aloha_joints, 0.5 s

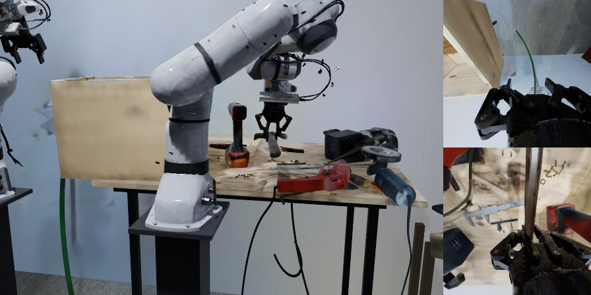R joints 85 -55 -100 -124 -61 117 8, 508 -485 101, 1 6 -100, -14 99 6, 29. L joints -1 -63 11 -161 8 125 2, 347 362 374, 45 0 -89, 1 100 0, 88. Camera -1020 -593 389, 96 19 -21, 19 -98 0
[-0.021, -1.095, 0.197, -2.808, 0.136, 2.186, 0.031, 1.00, 1.485, -0.962, -1.744, -2.163, -1.069, 2.049, 0.144, 0.33]

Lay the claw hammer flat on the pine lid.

[-0.021, -1.095, 0.197, -2.808, 0.136, 2.186, 0.031, 1.00, 1.999, -1.109, -1.884, -1.663, -1.085, 1.907, -0.132, 0.00]
